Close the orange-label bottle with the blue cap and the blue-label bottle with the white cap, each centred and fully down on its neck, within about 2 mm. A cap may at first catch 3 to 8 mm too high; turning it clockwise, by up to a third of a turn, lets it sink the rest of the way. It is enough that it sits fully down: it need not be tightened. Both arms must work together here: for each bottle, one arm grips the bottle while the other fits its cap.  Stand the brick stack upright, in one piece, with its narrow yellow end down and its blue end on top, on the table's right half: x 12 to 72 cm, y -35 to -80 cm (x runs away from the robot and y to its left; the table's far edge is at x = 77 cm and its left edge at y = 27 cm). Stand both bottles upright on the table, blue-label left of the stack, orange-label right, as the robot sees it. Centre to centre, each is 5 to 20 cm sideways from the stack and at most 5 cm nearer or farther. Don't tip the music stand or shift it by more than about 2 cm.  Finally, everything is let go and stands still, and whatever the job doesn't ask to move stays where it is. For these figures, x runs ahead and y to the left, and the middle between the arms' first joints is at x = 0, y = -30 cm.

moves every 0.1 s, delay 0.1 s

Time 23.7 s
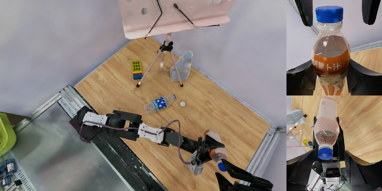C571 R579626219524580555490559420059 L587639231586465462492563423052

R484444482503497503500 L501504501
R491441509505498507500 L501504501
R499448536505499511500 L501504501
R503472565506501516526 L501504500
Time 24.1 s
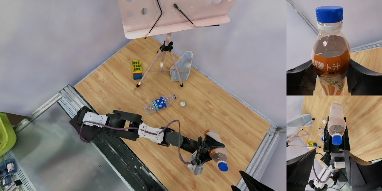C571 R582607216532576557493562422059 L587639231586465463492563423052

R505489581507504519526 L501504500
R505515584506507521519 L501505500496500505490
R506518584508509517500 L502506500493501507490
R508523585509509514500 L503508500483502512490
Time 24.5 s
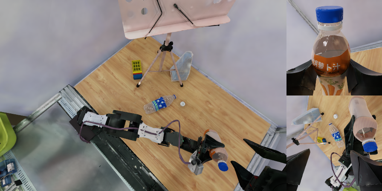C571 R584606238519578559485562423085 L588639231586465463492562422052

R510528586509508513500 L504510500476504516490
R511534583508508514500 L504510499468505520490
R510538579506507514500 L504509499463505521490
R508533568506506512500 L503505499462504520490
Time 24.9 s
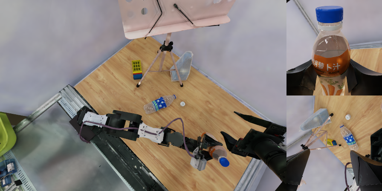C571 R589618264513577562472563427085 L589644232591471469482539410052

R505526560506505510500 L502502498462503518490
R502513548507504508500 L502509497470502514490
R500503540507503506500 L501516496477502510490
R497498529506502505500 L500518495486502506490
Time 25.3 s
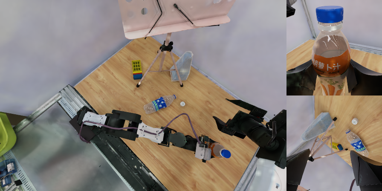C571 R592628277509578562465561429085 L590646232594476476478511403052

R494496521505501504500 L500522494491502505490
R492497515503500504500 L500525494495502504490
R491497511503500503500 L500530495497501503490
R491497510502499503500 L500529495499501503490
